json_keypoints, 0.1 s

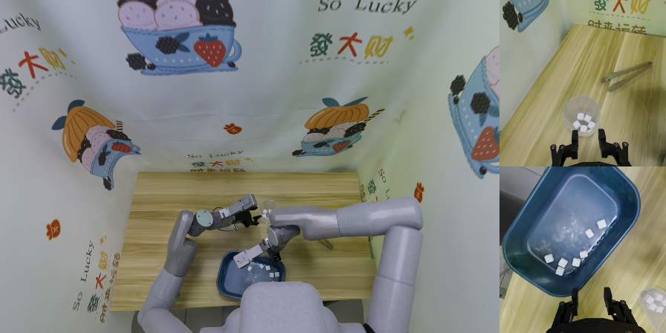R 283 0 135, -4 15 -99, 91 41 3, 36. L 431 39 165, 32 -72 -62, -94 -34 -8, 28. Camera 35 55 1272, 47 0 -88, -5 -100 -2
{"right": {"points": [287.9, -18.2, 253.8, 257.7, -11.7, 134.5, 308.7, 11.6, 136.0]}, "left": {"points": [392.7, 125.6, 238.5, 408.0, 30.9, 162.5, 453.4, 47.4, 166.5]}}

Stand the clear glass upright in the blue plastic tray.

{"right": {"points": [278.4, -7.1, 252.2, 245.6, -6.2, 133.4, 294.5, 21.8, 133.4]}, "left": {"points": [400.7, 96.9, 233.8, 406.2, 3.8, 154.6, 452.7, 16.0, 158.1]}}
